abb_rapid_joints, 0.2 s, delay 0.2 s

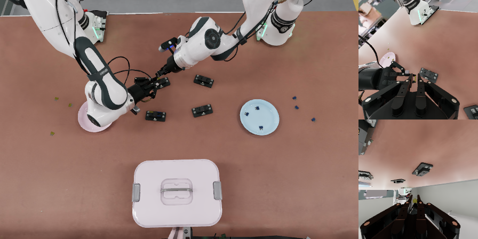R joints 21 36 5 -110 58 98 33, 335 -106 112, -70 61 -37, -67 -74 3, 16. L joints -19 31 -43 -120 -30 169 113, 316 -88 143, -11 -60 -79, -70 61 -36, 18. Camera 869 28 1034, -35 -3 -94, -1 100 -2
T_ROB_R: MoveAbsJ [21.0,36.2,5.3,-110.3,57.6,97.7,33.5], vmax, fine, tool0;
T_ROB_R: g_MoveTo 16.4;
T_ROB_L: MoveAbsJ [-18.9,31.4,-43.5,-120.4,-30.0,169.3,112.6], vmax, fine, tool0;
T_ROB_L: g_MoveTo 17.8;

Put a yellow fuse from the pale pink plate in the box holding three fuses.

T_ROB_R: MoveAbsJ [21.0,36.2,5.3,-110.3,57.6,97.6,33.6], vmax, fine, tool0;
T_ROB_R: g_MoveTo 0.0;
T_ROB_L: MoveAbsJ [-19.7,33.8,-42.5,-119.3,-29.2,170.5,113.4], vmax, fine, tool0;
T_ROB_L: g_MoveTo 17.5;
